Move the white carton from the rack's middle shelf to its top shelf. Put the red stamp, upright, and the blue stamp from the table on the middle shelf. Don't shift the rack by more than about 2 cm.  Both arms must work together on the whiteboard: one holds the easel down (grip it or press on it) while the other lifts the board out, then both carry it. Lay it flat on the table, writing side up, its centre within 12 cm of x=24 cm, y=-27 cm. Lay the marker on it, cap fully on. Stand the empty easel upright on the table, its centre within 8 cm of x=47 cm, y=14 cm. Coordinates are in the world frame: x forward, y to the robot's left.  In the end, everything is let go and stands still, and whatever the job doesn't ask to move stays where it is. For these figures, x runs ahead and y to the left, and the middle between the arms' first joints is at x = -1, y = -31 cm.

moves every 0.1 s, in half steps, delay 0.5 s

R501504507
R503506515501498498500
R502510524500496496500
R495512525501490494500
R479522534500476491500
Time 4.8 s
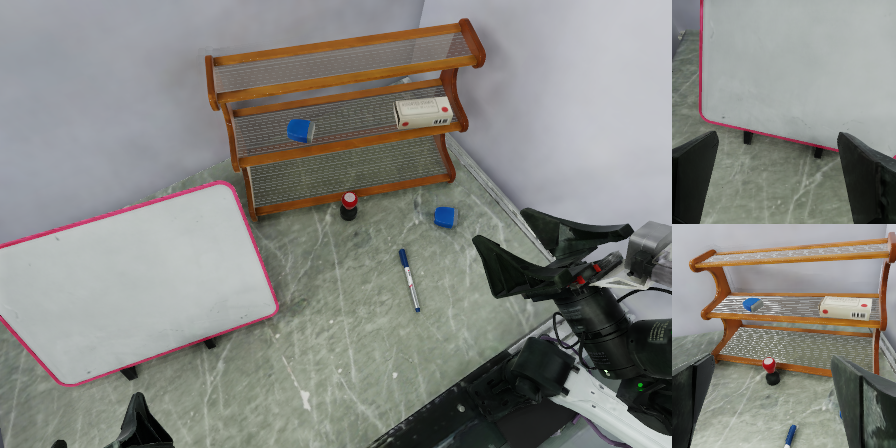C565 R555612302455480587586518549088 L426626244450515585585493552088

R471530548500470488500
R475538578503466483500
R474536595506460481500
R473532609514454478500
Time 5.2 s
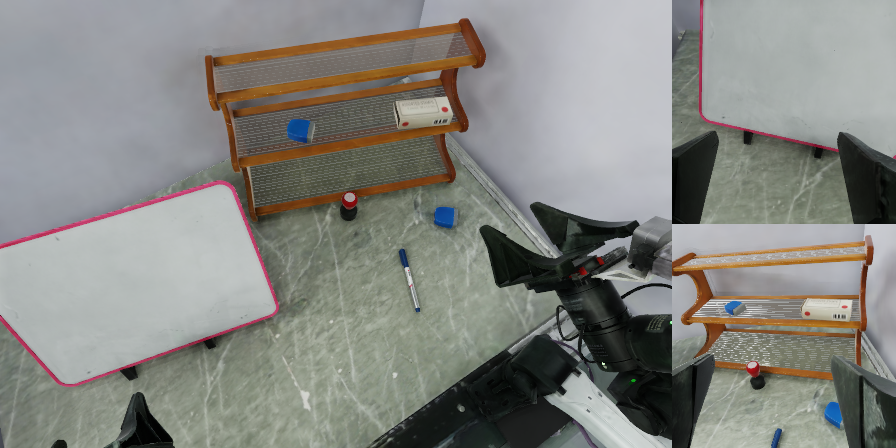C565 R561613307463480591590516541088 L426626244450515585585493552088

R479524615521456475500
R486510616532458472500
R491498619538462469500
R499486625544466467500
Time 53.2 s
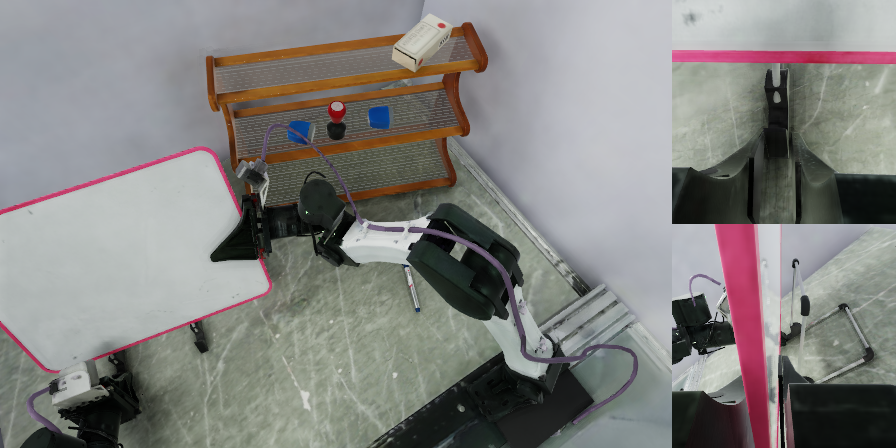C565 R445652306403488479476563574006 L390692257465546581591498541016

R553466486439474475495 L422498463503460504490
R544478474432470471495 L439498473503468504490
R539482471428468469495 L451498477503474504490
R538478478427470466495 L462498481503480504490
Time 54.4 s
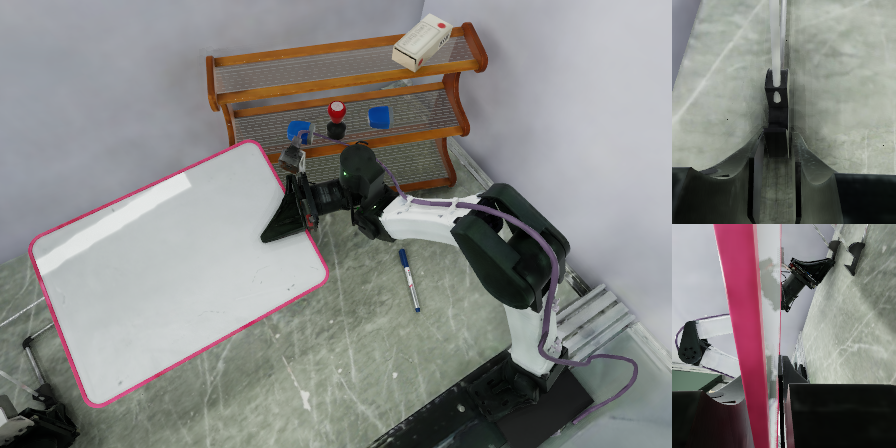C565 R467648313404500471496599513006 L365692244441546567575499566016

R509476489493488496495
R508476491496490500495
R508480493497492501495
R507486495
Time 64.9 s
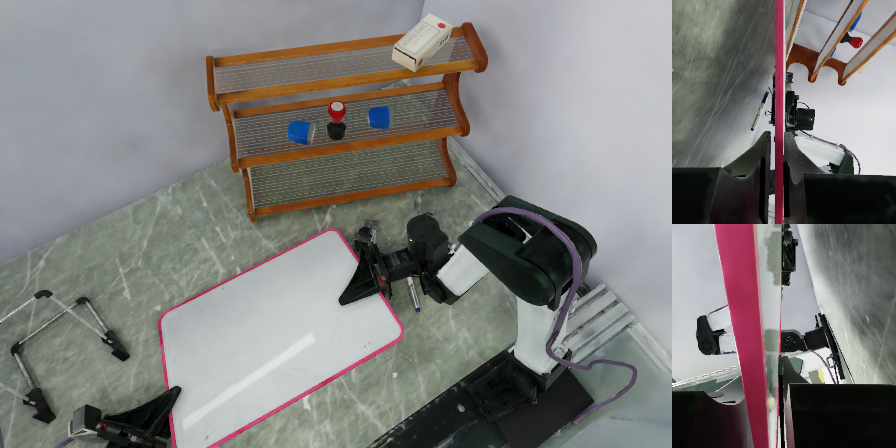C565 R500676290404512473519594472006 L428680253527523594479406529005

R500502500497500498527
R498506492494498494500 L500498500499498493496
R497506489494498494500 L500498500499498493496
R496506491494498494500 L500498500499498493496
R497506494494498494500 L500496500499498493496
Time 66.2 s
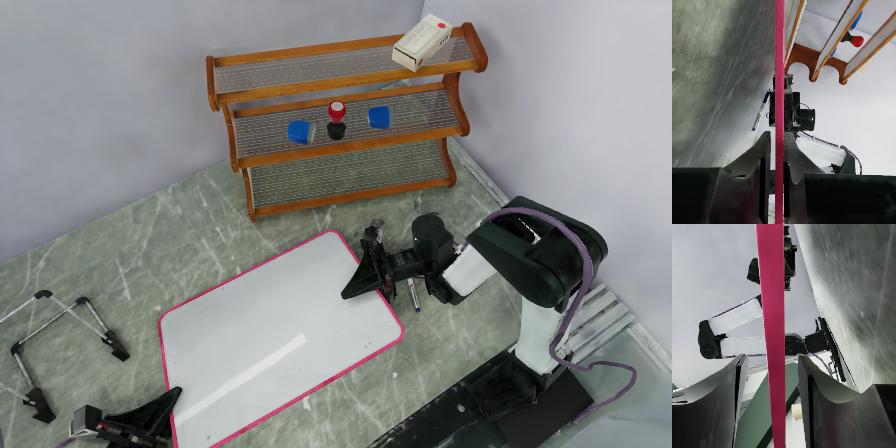C565 R504675292403515481520594471036 L428680253526523594479406528005

R543498510496506479500 L506508497515502527496
R530506500494498474500 L506506497518502533496
R523512497500492463500 L506498497522504538496
R523518492504490456500 L505490498525504541496
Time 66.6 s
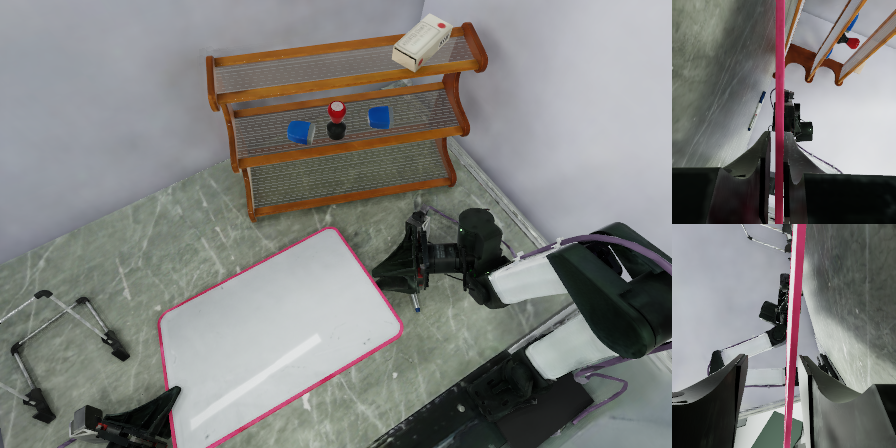C565 R520669303403520511517595475036 L428680253526522594477407528005

R529528489508490440500 L503480499527504545496
R533538482511490428500 L503470499530506549496
R538546478515488417500 L502464501532506553496
R541550472517486409500 L499462502532506553496
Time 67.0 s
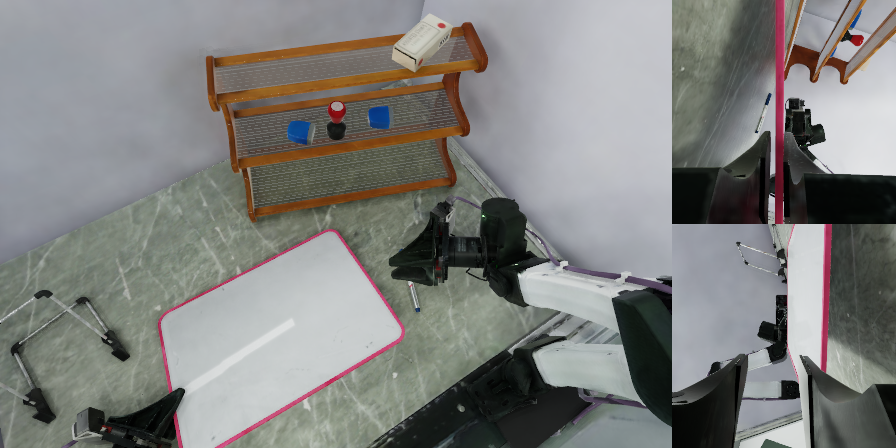C565 R525666305406529515526594477036 L429682252524520595484404525005

R544554474519486405500 L498466503528506548496
R550554480521488402500 L494470506525506541496
R553548486525490402500 L494472506521506537496
R557544493527492403500 L494476506519506531496
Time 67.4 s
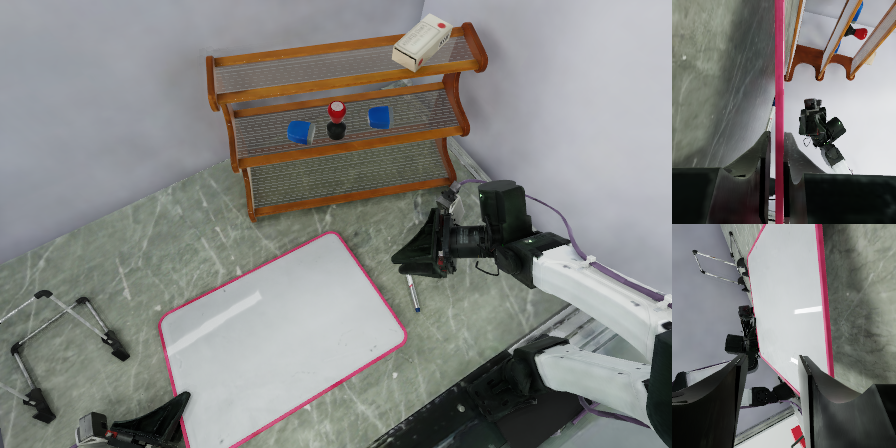C565 R527667306417553516551585487036 L431682251523517596491402520005

R558540498528494405500 L495478504517506530496
R560538504527496407500 L497478505517506530496
R555530508523500421500 L497480505515506527496
R549520514522504437500 L498482503512506520496
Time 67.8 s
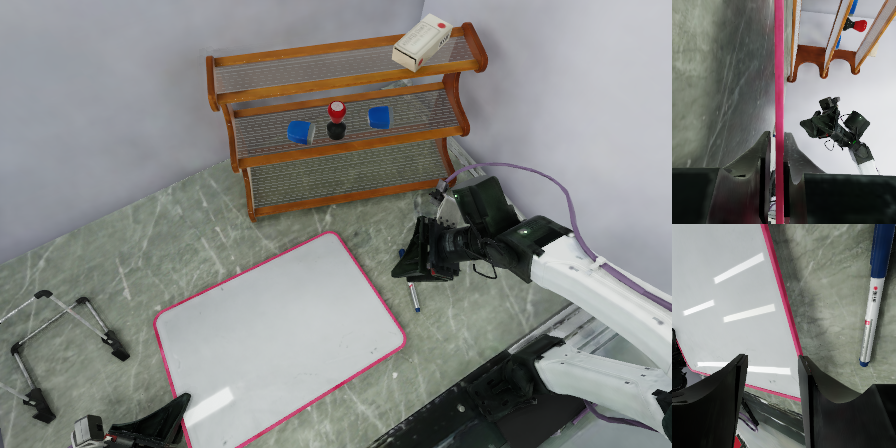C565 R531672302444581516583556503036 L431681250521514597499401515005

R539510517516508459500 L498486503508504514496
R528502516512510475500 L498490503506504510496
R517498514506510485500 L498492503503502506496
R509496512505508491500 L499494502
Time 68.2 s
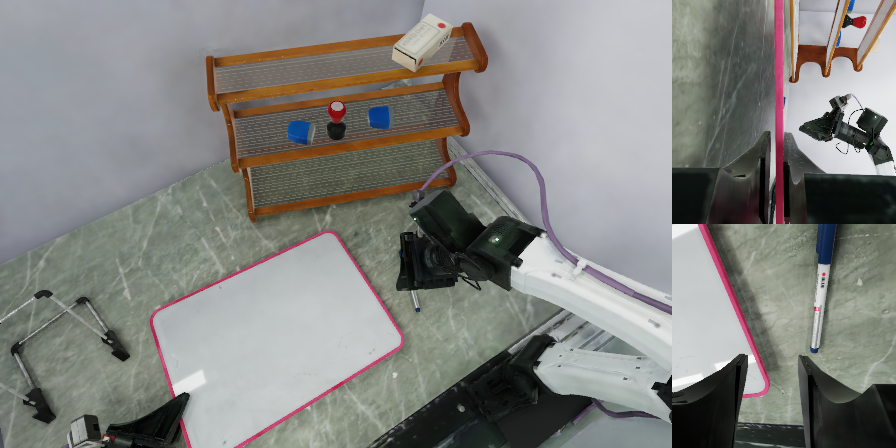C565 R535677299478595524597518517036 L431680251521512597505401511005

R504496509503508495500
R502498508502508497500
R502500505502506497500
R502500505
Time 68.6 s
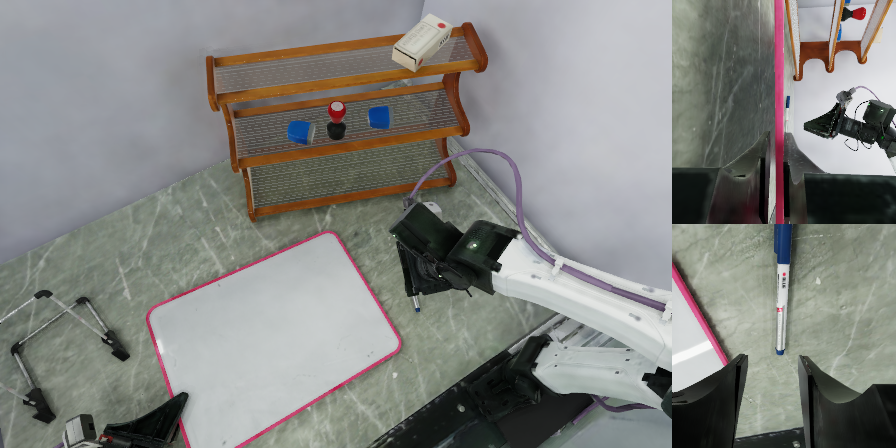C565 R539679300493595530598502518036 L431679251522510597512401508005

hold
hold
hold
hold
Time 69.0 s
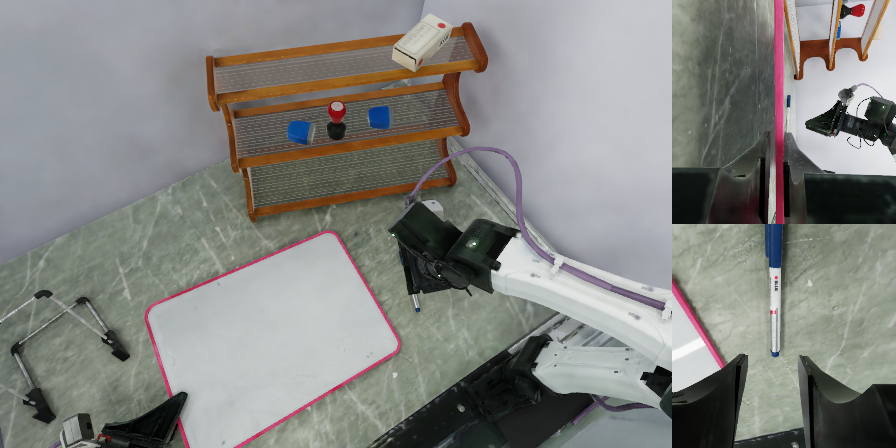C565 R540678301495595531599500516036 L431678251523510597513401507005

hold
R498520508500500500506 L499502502501500498540
R495538518499498502506 L497502501501500498540
R493562528499498502505 L497502501500498500540
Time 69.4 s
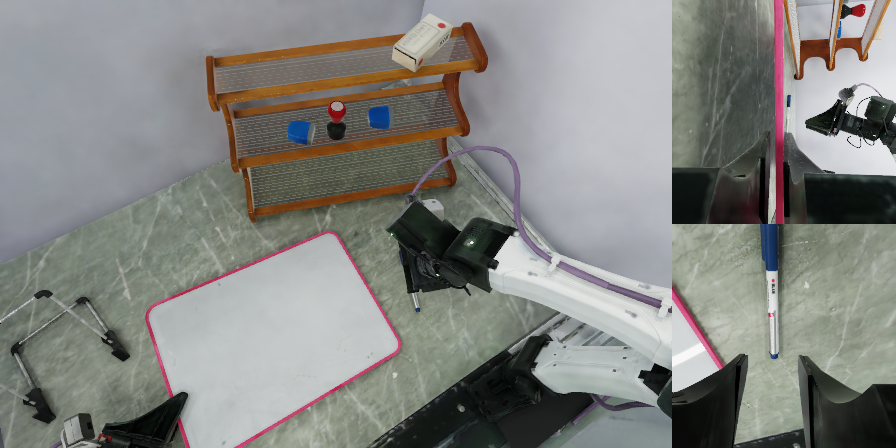C565 R540678301497595531599499515036 L431678251523510597513401507005

R492580535 L495506502500496504538
R496576528 L495506502499496506534
R495560520501492503500 L495506502499496506521
R492538514502492505500 L494508503494496506500
R494530510502492505500 L493510505490496506500
R498526503500494504500 L491514509481496505500
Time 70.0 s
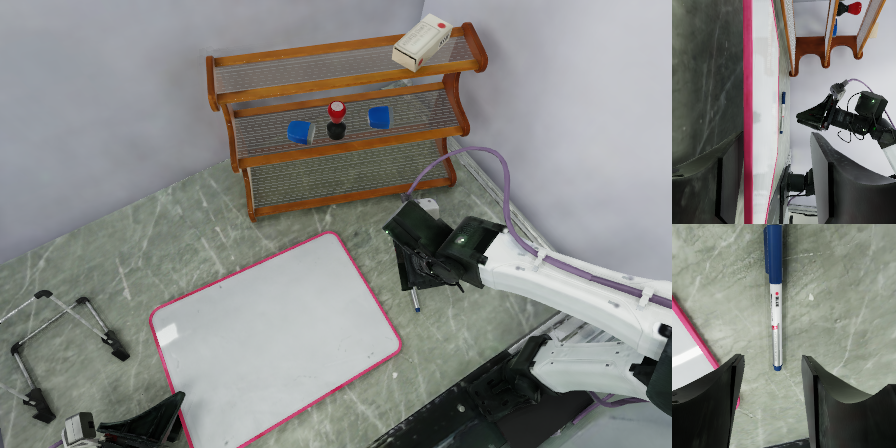C565 R539684304498595531599498513042 L431677251524509597509401507058

R502522497496494503500 L490514510475496507500
R505518491496494503500 L489522512465494506500
R505516491495494502500 L490532510455492502500
R506516490495494502500 L492542509445490499500
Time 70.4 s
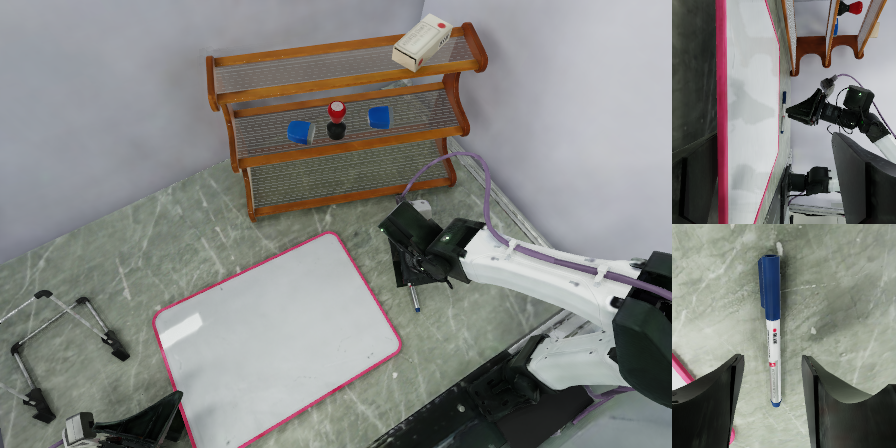C565 R538690308497595532599498514042 L431678251524511596510401509079

R508516491495496502500 L494548506440490496500
R506514490496496500500 L497550501434490495500
R504510493 L499550497431492496500
R499504497 L497546494433492497500
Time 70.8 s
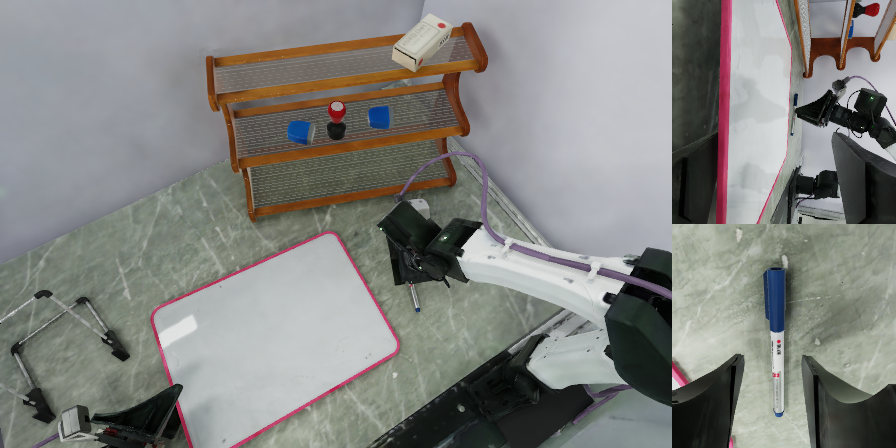C565 R537691309497594533599498514042 L430677253523521595517403517079

L492542489435492498500
L478534474451492498500
L466526463465494497500
L464522457478496494500
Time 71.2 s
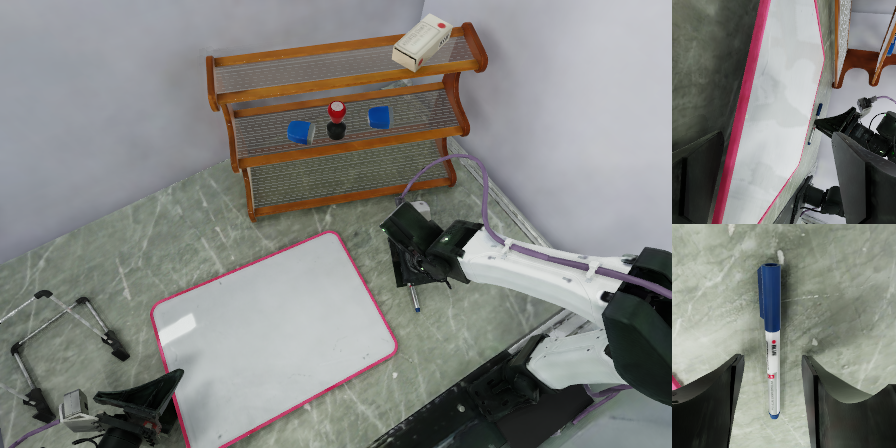C565 R539693307496595531599499516042 L428681257520544588517411541079

L463520459483498493500
L482512471490500494500
L497508480494504494500
L511508485495504493500
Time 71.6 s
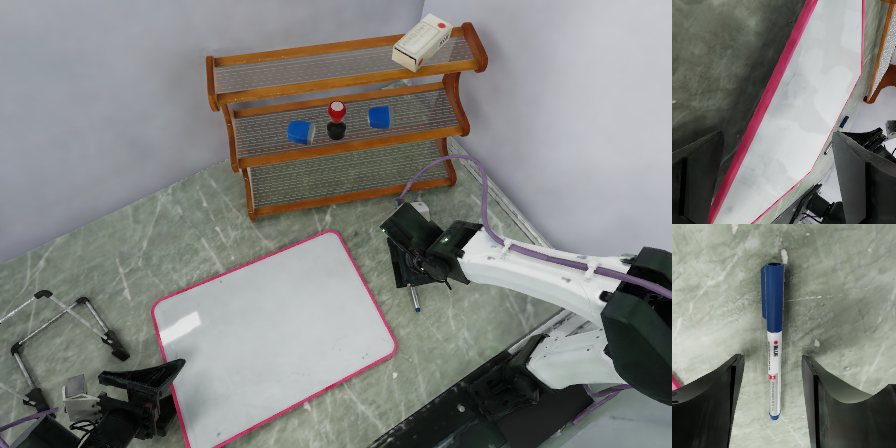C565 R538693307495595531599499517042 L425684257517562576519422560079

L511506488495502493500
L509506489495502493500
L509506489495500493500
L508506491495500493500
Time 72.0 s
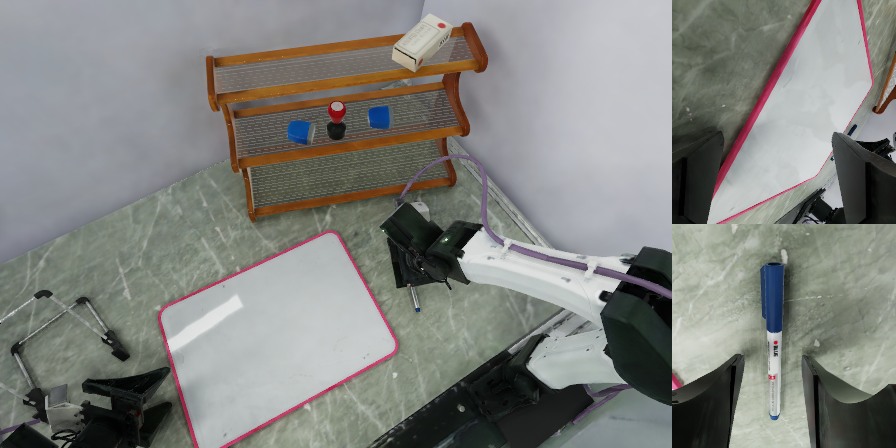C565 R538693307495595531599499517042 L419686253515566574518425564080

L504502493
L502502497
hold
hold
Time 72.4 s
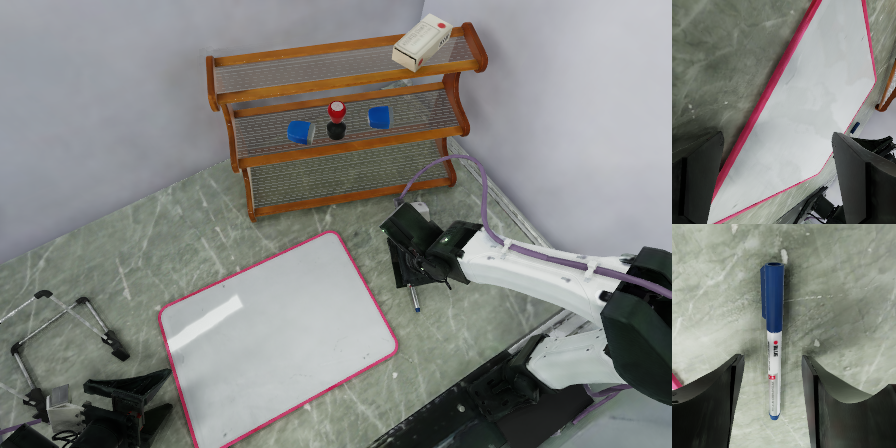C565 R538693307495595531599499517042 L420686253516567573518425564080

hold
hold
hold
R500500500500500500460
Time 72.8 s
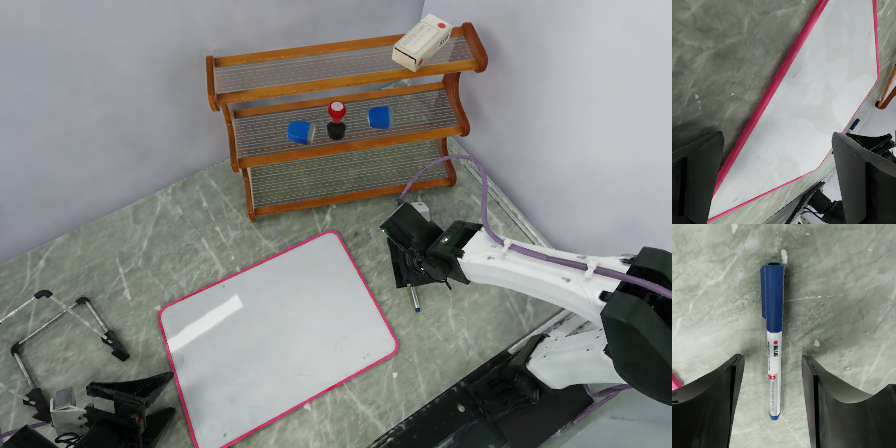C565 R538693307495595531599499517042 L421687252518567572515426566080

R500500500500500500460
R500500500500500500471
R500500500500500500492
R500500500500500500492
R500500500500500500492
R500480500 L494476499
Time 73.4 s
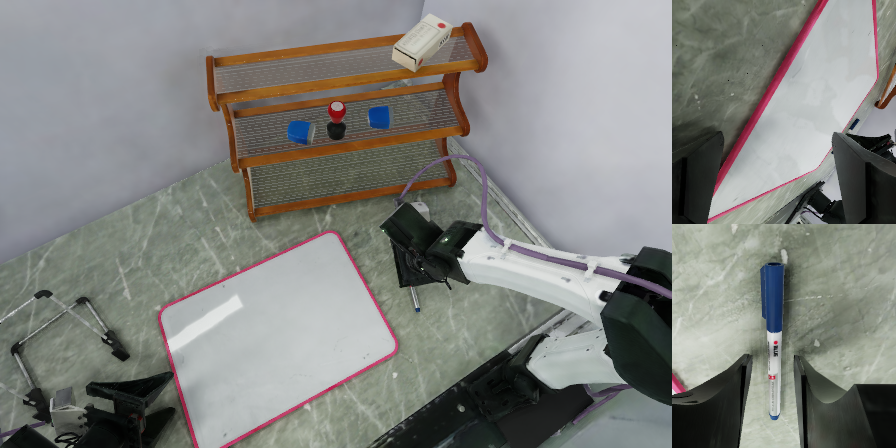C565 R538693307495595531599499517009 L421686252518567572515426566080

R501460498 L489452496
R487440495 L481412489
R471424495 L480380482
R424428492506500506492 L489384478
R390444480506500506492 L504406477
R364468465 L521454475493504492500
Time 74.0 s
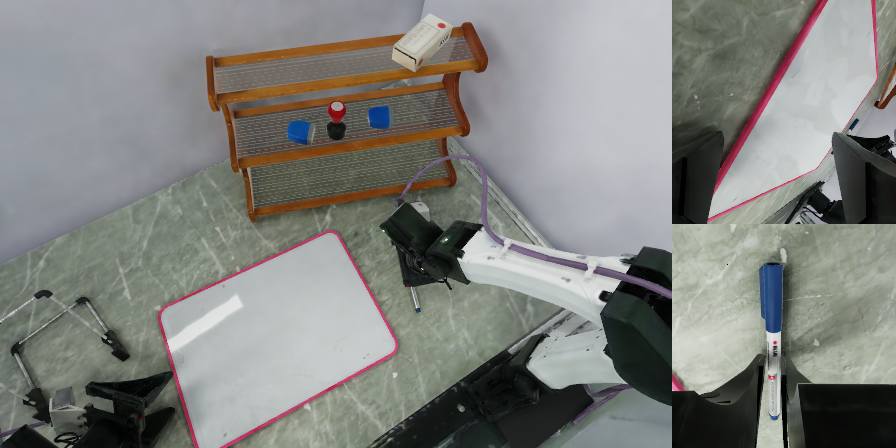C565 R539693307496595530599498517009 L420685252518568572515426566080

R355488460501506503492 L527486476492504489500
R359494462502510501492 L524498481493504492500
R360488467503512504492 L516496488
R388494479504512505492 L511494492
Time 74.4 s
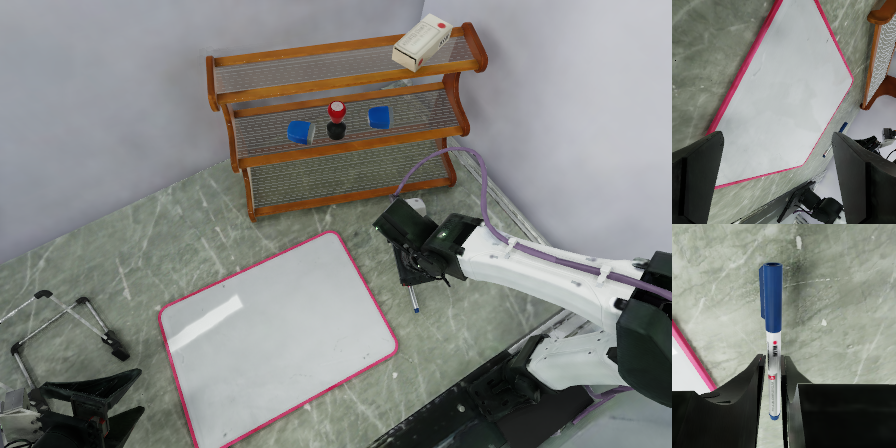C565 R531685305495595530598499520009 L413667252513565575518424563080

R417502488504512505492 L507494495
R459516495503510502492 L506492497
R477522503505508503492 L503492499
R484518507507506504492 L500492500
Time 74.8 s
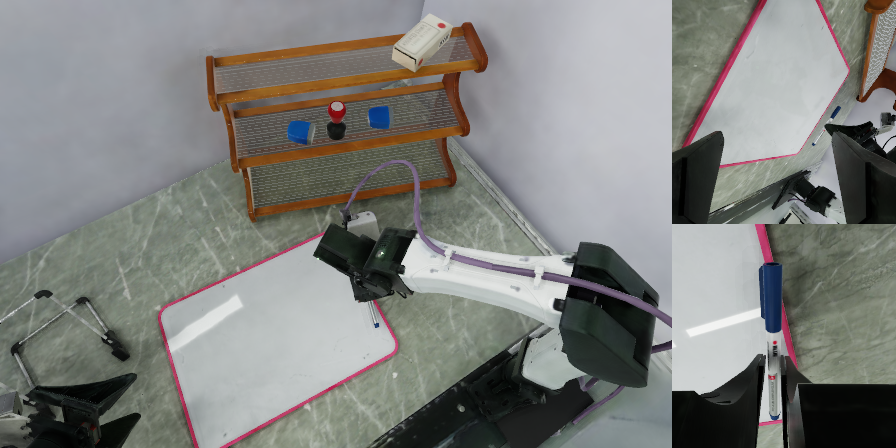C565 R509686297496596529597498523009 L415666250517567572516426565080

R482514508506504506492 L500496500
R487510507506504506492
R491508504505502503492
R492502502
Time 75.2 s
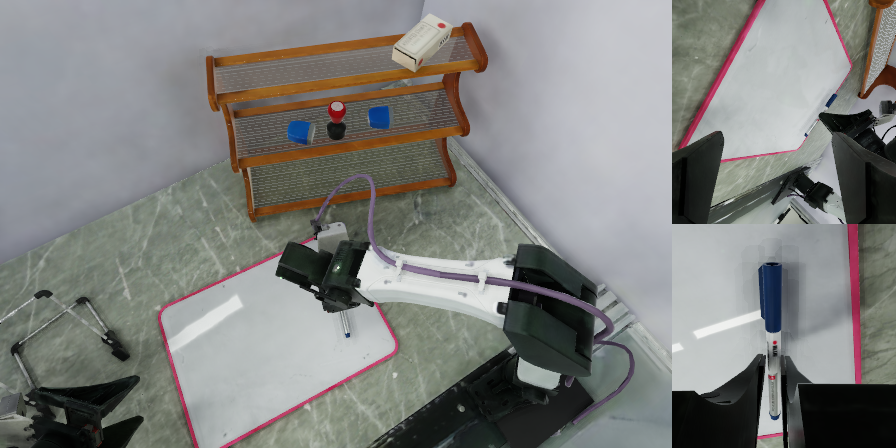C565 R501690294497596528598497520009 L417666249519568571515426566080

R492502502
R492502502
R494502503
R495502502
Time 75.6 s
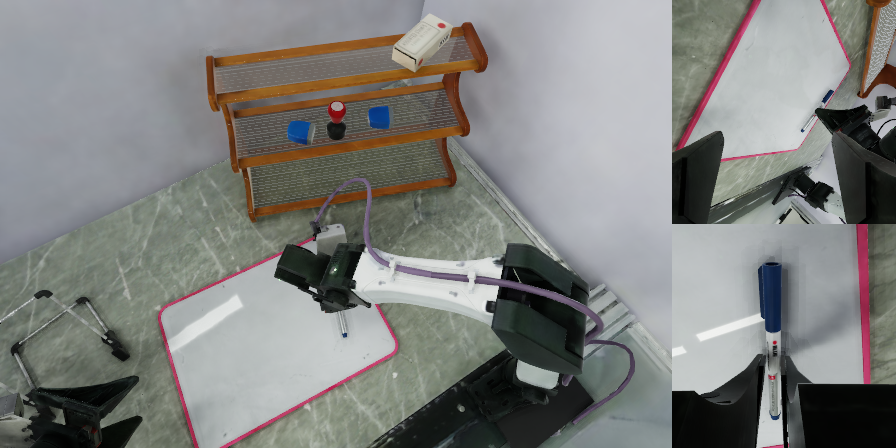C565 R499691295496595529598498519009 L417665249518567572516426565080

hold
hold
hold
R497502501500502500528
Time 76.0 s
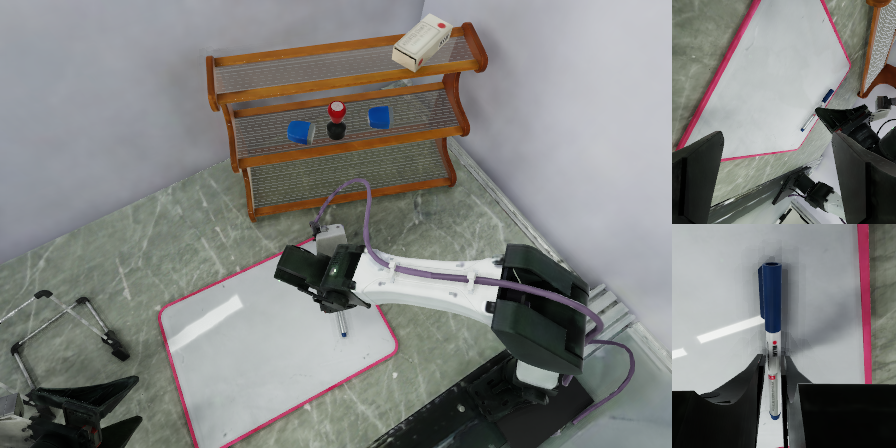C565 R499691295496595530598499519009 L417665249518567572516426565080

R497500501499502502528
R497500501499500502525
R502496501
R502494501
R502494501
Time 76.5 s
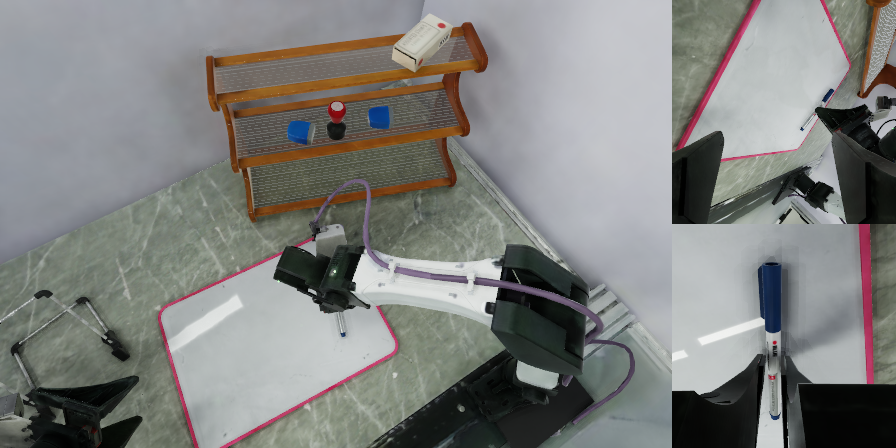C565 R499691295495595531598499518011 L417665249518567572516426565080

R502494501
R502474497
R502452492
R518412485
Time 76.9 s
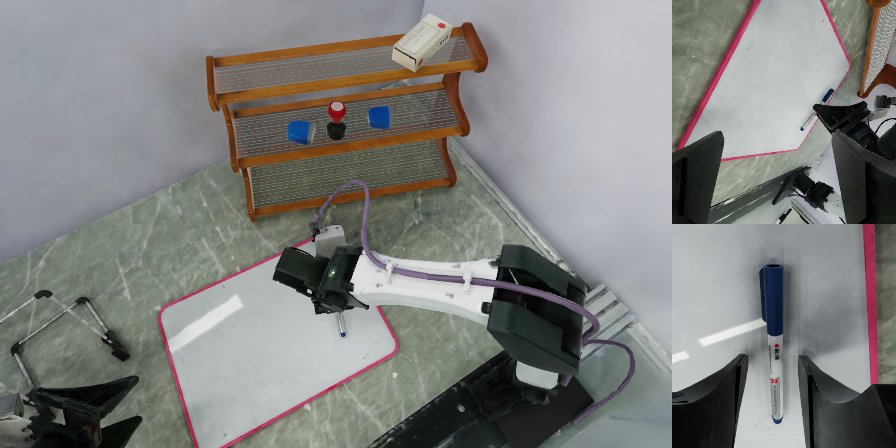C565 R498692295496595531598499518036 L416665249518567572516426565080

R531372481
R540342479
R547336478
R548370479
R548406479
R536448486498500492500
R524470490497500494500
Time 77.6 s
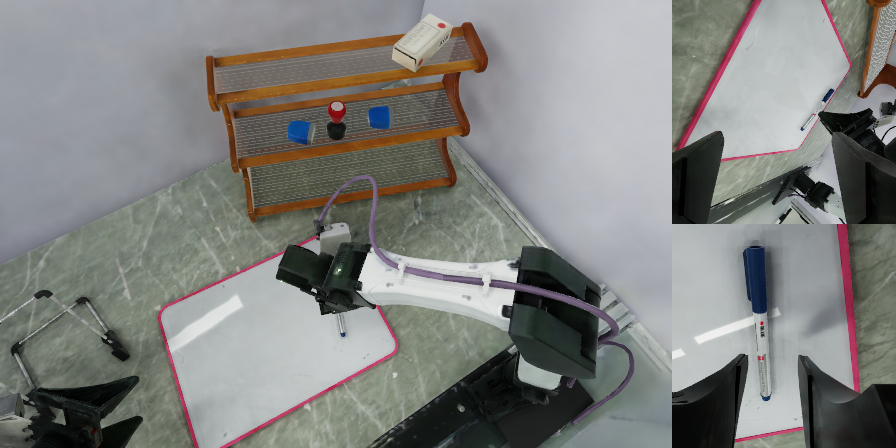C565 R502681294496595531598499518036 L417665249518567572516426566080

R512476495
R504476497
R500476500
R498476499
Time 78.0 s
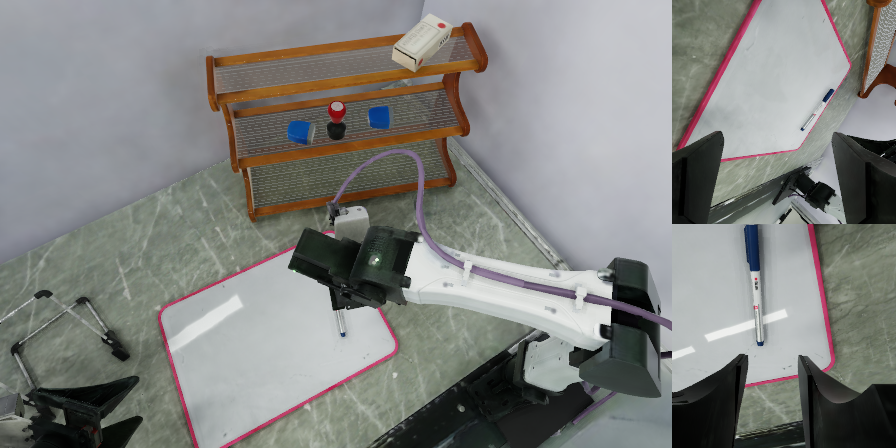C565 R507666292494595531598500518036 L417665249518567572516426565080

R497478501
R498482499
R500490500
R500496500
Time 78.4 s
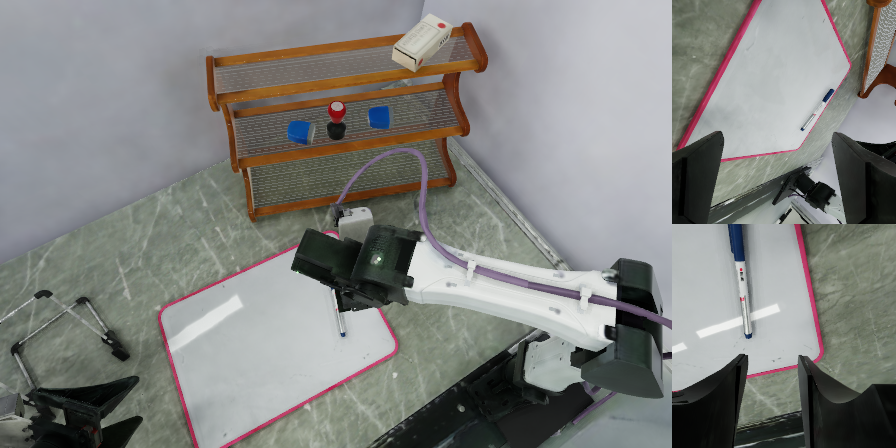C565 R509666291497595530598498518036 L417665249518567572516426565080

hold
hold
hold
hold
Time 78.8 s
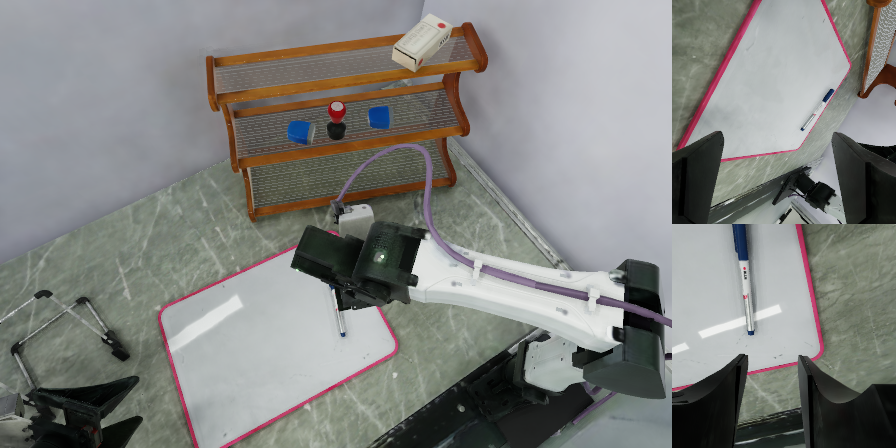C565 R509663291495595531598499518036 L417665249518567572516426565080

hold
hold
hold
hold
